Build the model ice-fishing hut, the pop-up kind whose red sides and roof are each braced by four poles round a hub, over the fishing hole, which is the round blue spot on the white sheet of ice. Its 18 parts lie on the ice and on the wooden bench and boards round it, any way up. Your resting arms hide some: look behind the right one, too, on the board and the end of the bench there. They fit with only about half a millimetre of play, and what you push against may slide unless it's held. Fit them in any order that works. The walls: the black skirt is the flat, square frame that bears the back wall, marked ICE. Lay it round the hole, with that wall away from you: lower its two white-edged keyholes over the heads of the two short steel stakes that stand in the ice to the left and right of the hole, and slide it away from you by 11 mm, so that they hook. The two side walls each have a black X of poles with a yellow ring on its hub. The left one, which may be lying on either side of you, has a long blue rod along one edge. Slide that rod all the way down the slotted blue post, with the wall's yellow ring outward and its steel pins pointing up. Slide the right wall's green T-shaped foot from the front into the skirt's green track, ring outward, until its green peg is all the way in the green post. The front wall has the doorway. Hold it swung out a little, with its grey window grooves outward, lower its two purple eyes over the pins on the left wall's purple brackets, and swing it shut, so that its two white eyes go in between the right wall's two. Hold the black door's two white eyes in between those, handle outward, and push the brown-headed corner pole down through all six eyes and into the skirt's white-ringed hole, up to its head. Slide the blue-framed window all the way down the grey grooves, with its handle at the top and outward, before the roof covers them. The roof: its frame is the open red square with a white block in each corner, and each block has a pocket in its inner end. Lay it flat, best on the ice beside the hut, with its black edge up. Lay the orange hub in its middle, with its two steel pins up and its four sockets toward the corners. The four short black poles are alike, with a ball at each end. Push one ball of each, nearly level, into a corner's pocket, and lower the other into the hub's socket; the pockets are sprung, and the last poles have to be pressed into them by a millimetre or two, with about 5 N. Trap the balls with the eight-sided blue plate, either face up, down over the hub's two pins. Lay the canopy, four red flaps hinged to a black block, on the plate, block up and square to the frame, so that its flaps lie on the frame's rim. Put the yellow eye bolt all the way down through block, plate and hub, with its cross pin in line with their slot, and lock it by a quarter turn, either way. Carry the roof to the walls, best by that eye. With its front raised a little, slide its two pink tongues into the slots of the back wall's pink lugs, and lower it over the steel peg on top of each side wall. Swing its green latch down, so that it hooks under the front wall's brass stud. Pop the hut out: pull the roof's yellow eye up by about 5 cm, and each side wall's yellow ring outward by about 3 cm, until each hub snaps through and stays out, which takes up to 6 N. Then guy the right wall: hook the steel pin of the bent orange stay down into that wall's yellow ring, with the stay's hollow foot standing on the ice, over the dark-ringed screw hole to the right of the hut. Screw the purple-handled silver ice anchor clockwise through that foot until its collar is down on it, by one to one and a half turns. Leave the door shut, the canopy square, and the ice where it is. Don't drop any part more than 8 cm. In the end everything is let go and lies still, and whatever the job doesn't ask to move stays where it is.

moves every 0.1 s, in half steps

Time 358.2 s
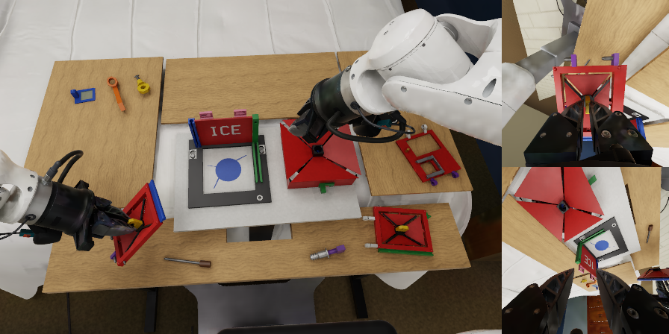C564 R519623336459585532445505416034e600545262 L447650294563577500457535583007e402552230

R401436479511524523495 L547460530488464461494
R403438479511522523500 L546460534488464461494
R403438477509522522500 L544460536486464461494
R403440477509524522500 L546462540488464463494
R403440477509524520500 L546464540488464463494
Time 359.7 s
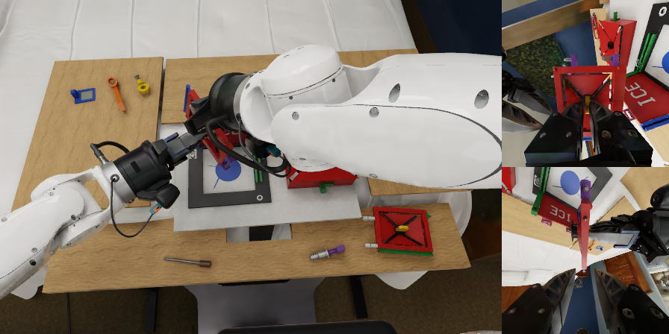C564 R481605333450566556422493438030e580535263 L481626331578508562475595519007e389598227

L498496502
hold
hold
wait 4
R492514510
R485524517
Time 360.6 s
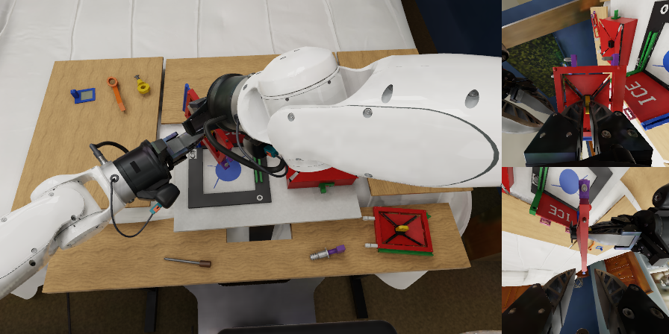C564 R480607334450566556422493438030e579535264 L481626331578507562476595519007e389597227

R489520516
R493516516
R491514516498500500500
R493516514
R495512512
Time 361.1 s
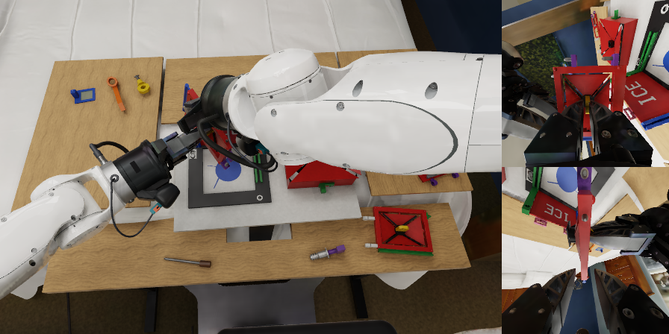C564 R478611337450567555422492438030e575536268 L481625331578507562476595520007e389597227

R498508508
R496506508
R496508510
R495508512
R496508510
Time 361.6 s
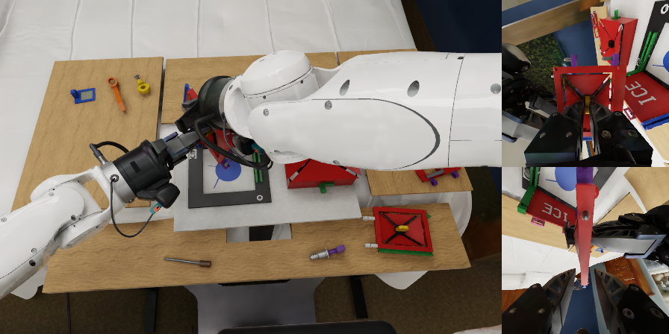C564 R476613338450567555422492438030e573537270 L481625331578507562476595520007e389597227

R498504508
R502502504500500500471
R502500504500500500471
R502500504500500500485
R502498502500500500491
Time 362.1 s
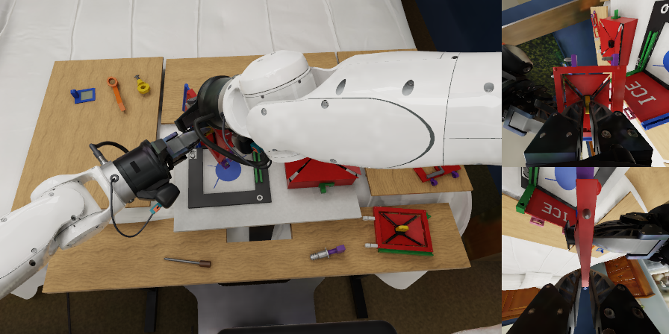C564 R476613339450567555422492438010e573537271 L481625331578507562476595519007e389597227

R502498502500500500491
R502500502500500500491
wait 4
L500500500500502500515
L500500500500502500515
L500500500502500500512
hold
L498504502
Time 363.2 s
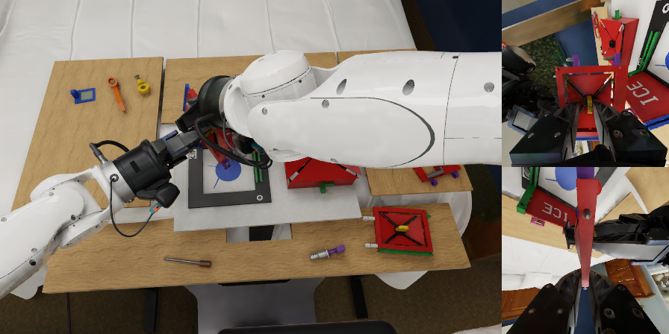C564 R476614339450567555422492438010e573537271 L481625331578506562476595521020e389597228

L498504500
L498504500
L486504491
L477502483
L473508479
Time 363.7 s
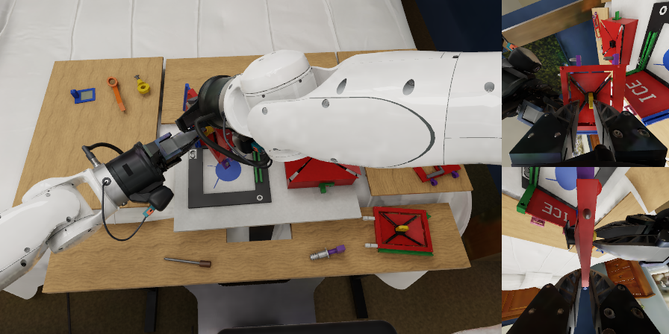C564 R476614339450567555422492438010e573537271 L478624329579505562477595521020e389586229

L475508479
L479506483
L483504487
L484506491
L486504493
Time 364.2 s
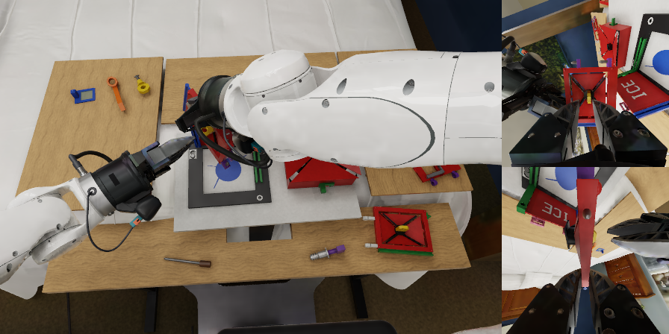C564 R476614339450567555422492438010e573537271 L474624325579506561476595521020e391574229

L486504493
L488502493
L488504493
L490502494
L494504498
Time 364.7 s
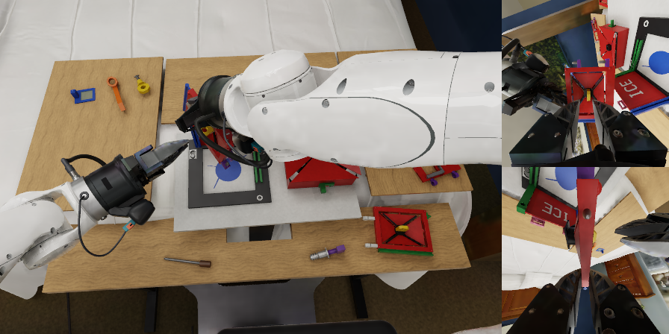C564 R476613339450567555422492438010e572537271 L472624323579506561476595521020e393570229

L496504500
L498504500
L498504500
L498504500
L498504500
L498504500
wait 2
R490502510492520494491 L473518531488500499500
R481504517483540487491 L447534562478498499500
R467504514479544485491 L432534579476496499500
R467506516479546487491 L434534577476498497500
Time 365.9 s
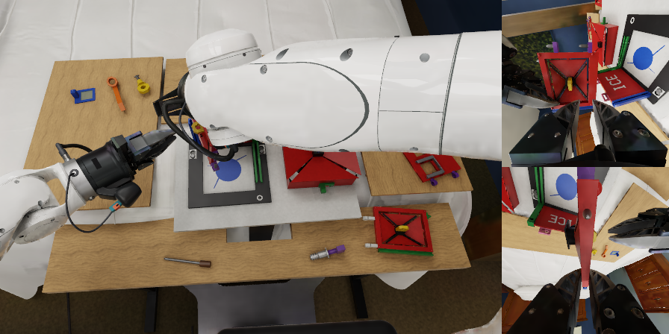C564 R474614343473578557407494464010e559537272 L463632334579516559477597504020e390582230

R467506518479546487491 L432528575480496497500
R478504509488524491491 L449510554490494496500
R477504511488526493491 L455508558488496495500
R488532509486528491491 L443528567478498497500e519566557
R480556507490518494491 L434536577476498497500
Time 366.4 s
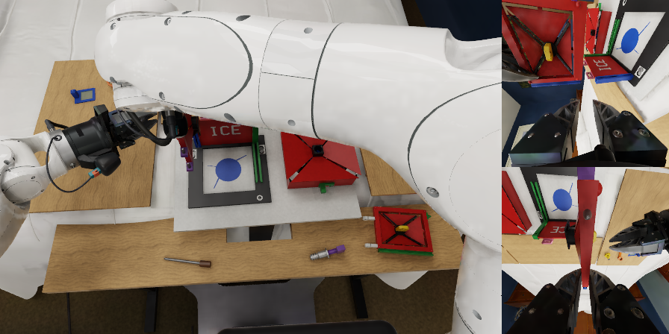C564 R469618346494586551400499491010e541542274 L449639349578525557479597486020e392615232

R494546502494510496491 L458520548486498497500
R498518500e497514514 L483504517
Re506506510
R498504500
hold
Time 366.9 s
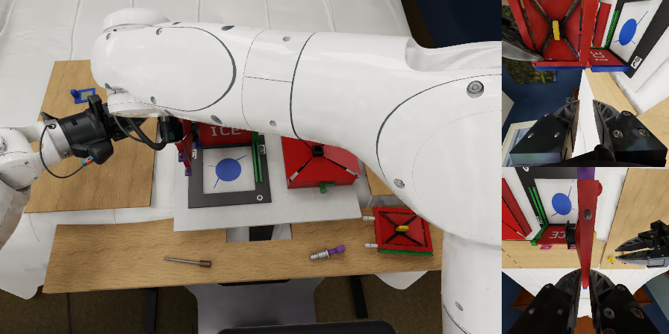C564 R469621346497587550400500494010e539545277 L446641353578527557480596483020e394619237

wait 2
R500512500
R500518498
R502522496
R502516498
R502508500e505508512
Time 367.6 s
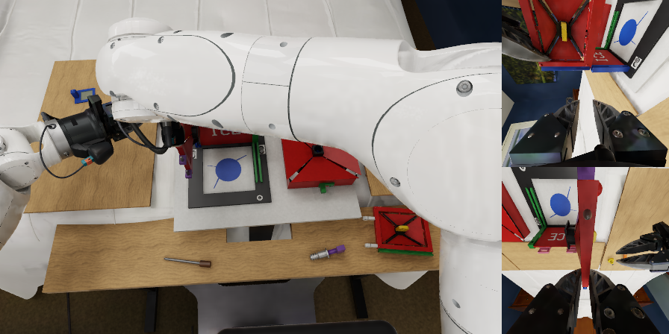C564 R469624346497586550400500494010e539546278 L446641353578527557480596483020e394619237

R500504500e506508510
R498508496
R500510498
R500512498
R500512500
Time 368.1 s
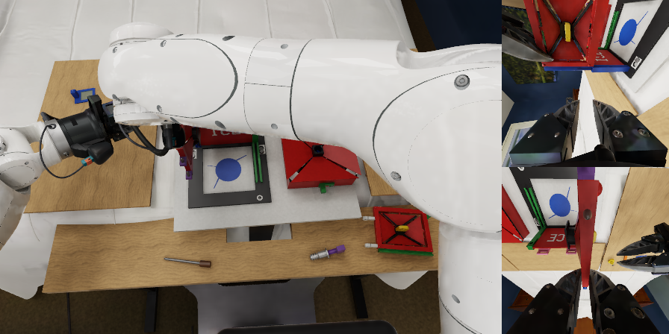C564 R468626346497587550400500494010e539547279 L446641353578527557480596483020e394619237

R502514500e505512514
R502514498e507514516
R500510498
R500504498
hold
